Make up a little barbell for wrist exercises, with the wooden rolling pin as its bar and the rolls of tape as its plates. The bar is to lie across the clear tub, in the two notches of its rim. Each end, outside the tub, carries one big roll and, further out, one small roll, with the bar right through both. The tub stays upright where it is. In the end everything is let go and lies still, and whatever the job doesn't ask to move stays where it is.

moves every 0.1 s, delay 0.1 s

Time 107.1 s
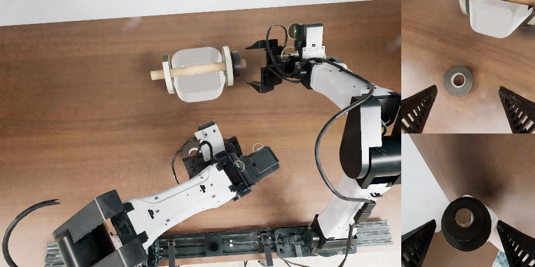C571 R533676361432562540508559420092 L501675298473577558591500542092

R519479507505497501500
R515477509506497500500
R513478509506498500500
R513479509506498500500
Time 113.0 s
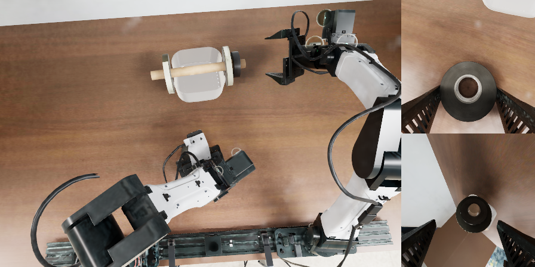C571 R543667364431560541509563423092 L493694299473578557591501541076

hold
L501499501
L501499501
L501499501
L502499501
L502499501
L502499501
L502499501
L501499501
L501499501
L501495500
L501491500
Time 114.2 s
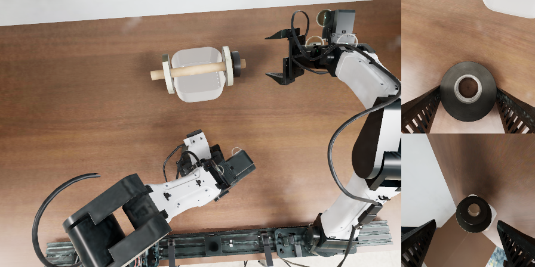C571 R543667364431560541509563423092 L493694299473578557591501542076

L499480504501500497490
L498471507501499495490
L492458516501497490490
L489450524502495485490
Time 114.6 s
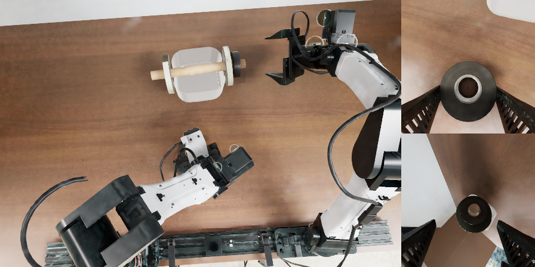C571 R543667364431560541509563423092 L491690300471579554590502544076

L481448531501494481490
L476449534499494479490
L473452535498495477490
L476454536498496476490
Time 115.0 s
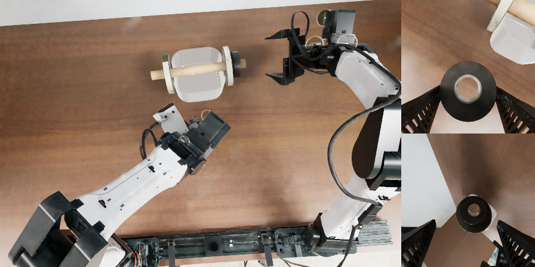C571 R543667364431560541509563423092 L481675311479583552581486557076

L478457535498497475490
L480460536498497474490
L483467533499498475490
L487474531499499477490
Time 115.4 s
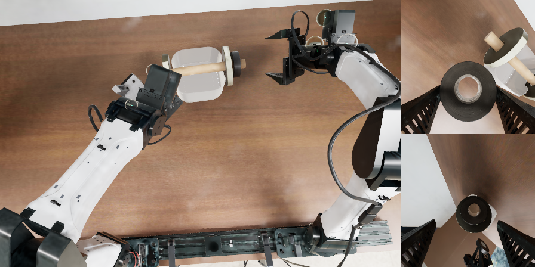C571 R543667364431560541509563423092 L466661326494587549564466569076

L494486523498501481490
L493494524498500480490
L490495527499499479490
L491495524499499481490
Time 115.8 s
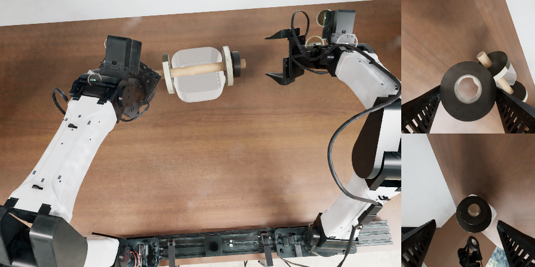C571 R543667364431560541510563423092 L460658334505588546553458574076

L491499525500499481490
L492503526500498480490
L491505526501498481490
L492510527501497481490
